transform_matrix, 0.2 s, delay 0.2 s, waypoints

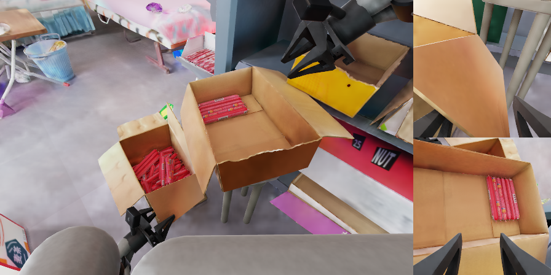R 452 -113 665, 19 60 -78, 93 13 33, 39. L 345 191 221, 73 -68 -6, -66 -73 18, 59. Base. Camera 64 58 864, 69 0 -72, -1 -100 0
right matrix: -0.302 0.934 0.193 0.452 0.789 0.131 0.600 -0.113 0.535 0.333 -0.776 0.665; gripper: 0.039
left matrix: 0.162 -0.659 0.734 0.345 0.096 -0.730 -0.677 0.191 0.982 0.180 -0.055 0.221; gripper: 0.059
base: 0.000 0.000 0.000

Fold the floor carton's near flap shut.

right matrix: -0.301 0.934 0.195 0.452 0.791 0.130 0.598 -0.113 0.533 0.334 -0.777 0.665; gripper: 0.040
left matrix: 0.241 -0.729 0.640 0.320 -0.052 -0.669 -0.742 0.172 0.969 0.145 -0.199 0.280; gripper: 0.060
base: 0.000 0.000 0.001
